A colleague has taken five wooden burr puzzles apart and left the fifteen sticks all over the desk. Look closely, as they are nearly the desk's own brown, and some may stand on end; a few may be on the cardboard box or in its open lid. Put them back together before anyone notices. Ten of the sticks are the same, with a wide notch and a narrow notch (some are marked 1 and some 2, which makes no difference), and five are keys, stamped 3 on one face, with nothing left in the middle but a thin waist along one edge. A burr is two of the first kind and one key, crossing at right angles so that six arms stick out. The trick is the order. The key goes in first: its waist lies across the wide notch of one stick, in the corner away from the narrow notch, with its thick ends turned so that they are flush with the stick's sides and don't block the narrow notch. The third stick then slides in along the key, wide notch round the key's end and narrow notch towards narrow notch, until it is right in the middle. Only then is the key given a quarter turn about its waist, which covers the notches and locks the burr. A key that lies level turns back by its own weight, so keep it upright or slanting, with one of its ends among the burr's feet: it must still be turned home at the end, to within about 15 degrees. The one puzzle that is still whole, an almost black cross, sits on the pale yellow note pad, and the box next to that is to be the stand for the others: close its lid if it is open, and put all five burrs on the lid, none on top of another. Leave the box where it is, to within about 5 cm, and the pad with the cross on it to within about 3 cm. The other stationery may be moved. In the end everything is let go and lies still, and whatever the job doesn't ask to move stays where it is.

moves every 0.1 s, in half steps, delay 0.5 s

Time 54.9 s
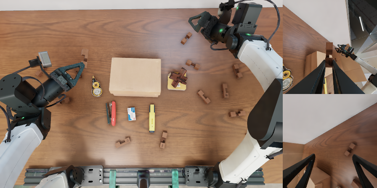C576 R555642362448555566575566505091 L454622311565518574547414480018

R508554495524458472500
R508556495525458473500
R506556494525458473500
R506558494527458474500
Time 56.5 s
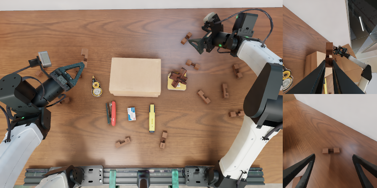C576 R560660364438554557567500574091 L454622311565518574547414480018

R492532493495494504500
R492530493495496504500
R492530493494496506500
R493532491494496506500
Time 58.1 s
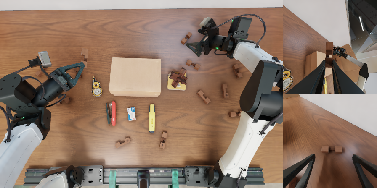C576 R559666364435554553563500578091 L454622311565518574547414479018

R469516516
R467514515
R474510517
R478512517
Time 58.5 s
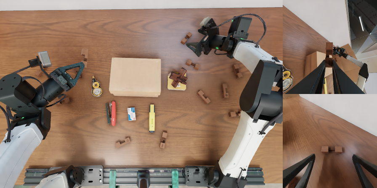C576 R559667365435553554563500577091 L454622311565518574547414479018

R479514515
R478512513498504499500
R486512508497504501500
R494514506496506500500
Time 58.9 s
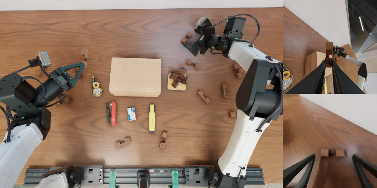C576 R556669366435554553563500578091 L454622311565518574547414479018

R497510505
R497508505
R497504505
R497504505
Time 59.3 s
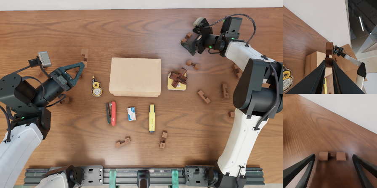C576 R554671368435554553563500577091 L454622311565518574547414479018

R497504505
R494504506
R495504504
R495504501
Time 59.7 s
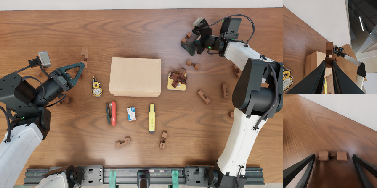C576 R554672367435555553564502577091 L454622311565518574547414479018

R493504500
R494502499
hold
hold
hold
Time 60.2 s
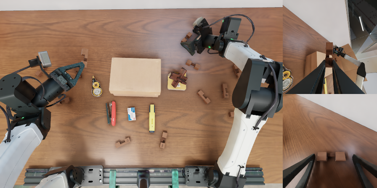C576 R554672368436555554565501576091 L454622311565518574547414479018

hold
R496500500
R491500499502498501500
R491502499
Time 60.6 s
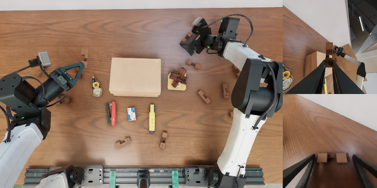C576 R554672368437555554565501576091 L454622311565518574547414479018

R493502496
R496504495
R496504495
R496506495
R498504496
R499504495
R499506495
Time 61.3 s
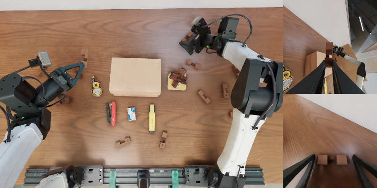C576 R553672369436554555565500576091 L454622311565518574547414479018

R499504495
R499504495
R499504495
R499504495
R498504496
R499502497
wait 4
R500500500498500499460
R500502500498500499460
R500500500500500500460
R500500500500500500460
R500500500500500500460
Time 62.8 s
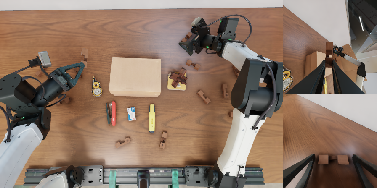C576 R553672368436554554565501576091 L454622311565518574547414479018

R500500500500500500460
R500490500
R500480500
R499458502
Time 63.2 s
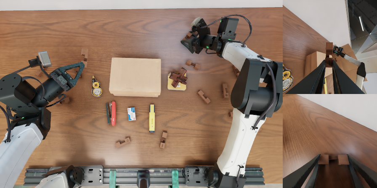C576 R552672368436554554565501576061 L454622311565518574547414479018

R501436503
R492408505497506510490 L523496481501508491490
R485382510498512520490 L543494463501518482490
R486386515504512516490 L543504460494518482490
R474370505504510521490 L550532448478522478490
R465370493502510524490 L556536442477524477490
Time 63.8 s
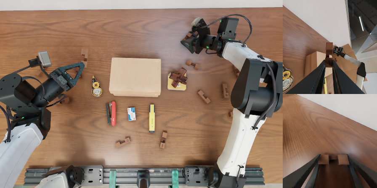C576 R552672367435556552564504576061 L454622311565518574547414479018

R467386489500510523490 L552536445478522478490
R464384483498510527490 L552534440474524477490
R462384475494510529490 L554534437471526478490
R466390475495508527490 L551532442473524479490
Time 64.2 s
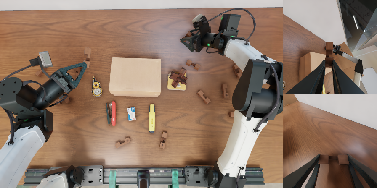C576 R550664366434554552568514572061 L459618308571510570542414471018

R462386470494508529490 L552530440472526481490
R460386462492508533490 L553532436467530480490
R464396462492506528490 L548532440469528481490
R463396457489506531490 L548530440468528483490
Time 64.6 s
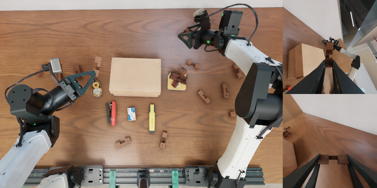C576 R544655363430549553569526568061 L467620301580507560530409470018

R462396451488504532490 L549536438461530483490
R467406454490504529490 L543538444462528486490
R467404450489502531490 L543536444461528488490
R467406443486502531490 L545534441460530490490
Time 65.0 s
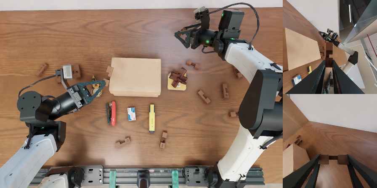C576 R538645357426542552567540562061 L475620294588503548519406471018

R471414447486502527490 L538532448464526490490
R473406444487500529490 L539532451463524492490
R477402442488500532490 L544536454457524493490
R484416453491500527490 L534532462463518496490
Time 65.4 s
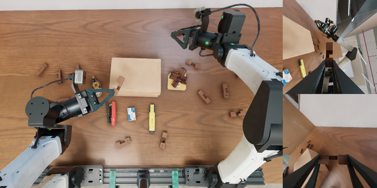C576 R533637350421536550561555557061 L482620287594501534510403477018

R480422455488500528490 L543534460465520500490
R477430456487500529490 L557532452469524500490
R481440463488500523490 L546530462474520501490
R470452454483498525490 L522526483478508501490
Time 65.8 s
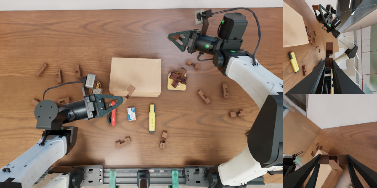C576 R528629342417529548553569550061 L490621280598499520503401484018

R459462445481496528490 L505520496483500501490
R449470430474494531490 L501518498487498502490
R448476424469492533490 L501518498487498502490
R463474441476496525490 L500518500487498502490
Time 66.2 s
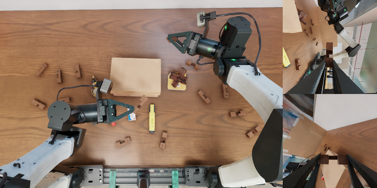C576 R525623336414522545543579543061 L498623273600500506501400494018

R466474440474496524490 L500516500489498503490
R465472434477494523490 L500512500492498502490
R466472435480494521490 L498508499
R469474432478494522490 L498506499
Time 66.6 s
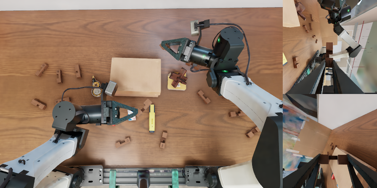C576 R517623326410514540530589535061 L499623272600500505501400496018

R471474429478494522490 L498506499
R471474431479496520490
R473478432478496517490
R476480434479498515490
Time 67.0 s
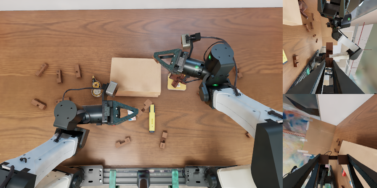C576 R511624316406510534518596523061 L499625273600501505501400500018

R480480441482500515490
R488478465490504513490
R492478474495504509490
R493478477499504506490
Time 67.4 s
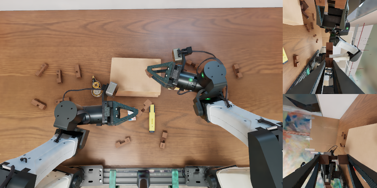C576 R505625303404505527508599511061 L499625272600501506501400501018

R492478474501502505490
R492474479504504505490
R495474485507504504490
R497472489507504504490
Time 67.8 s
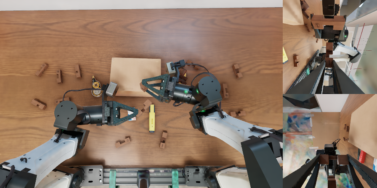C576 R502626294403503523503600500061 L499625272600502506501400501018

R499474490507504504490
R497474489509504505490
R496474488509504505490
R498474492509506505490
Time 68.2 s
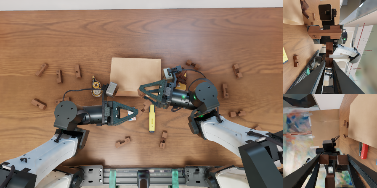C576 R499627289402504520503600495061 L499625272600502506501400501018

R501474498509506505490
R504470505510508503490
R503470507511508504490
R503470507511508504490
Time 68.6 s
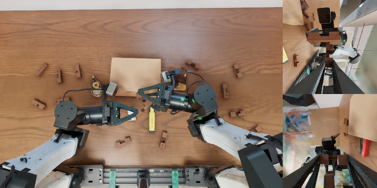C576 R498628287402504518503600494061 L499625272600502506501400501018

R503474507510506503490
R504476505508506502490
R502484504506504501490
R501494503
